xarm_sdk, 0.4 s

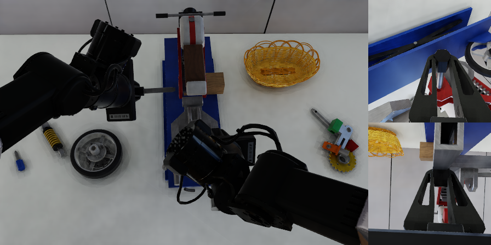R 289 -40 137, 74 6 -67, -8 100 0, 16. L 382 115 127, 50 -23 -84, 86 6 50, 18. Camera 37 12 684, 45 1 -89, 2 -100 0
right.set_servo_cartesian([288.7, -39.7, 137.4, -179.8, 48.2, -175.4])
right.set_gripper_position(141)
left.set_servo_cartesian([382.4, 114.9, 127.3, 149.1, 13.2, 86.4])
left.set_gripper_position(155)

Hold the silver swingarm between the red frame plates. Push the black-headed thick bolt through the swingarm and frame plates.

right.set_servo_cartesian([297.7, -40.9, 135.9, -179.8, 48.3, -175.7])
right.set_gripper_position(0)
left.set_servo_cartesian([382.4, 114.9, 127.4, 149.0, 13.1, 86.3])
left.set_gripper_position(106)
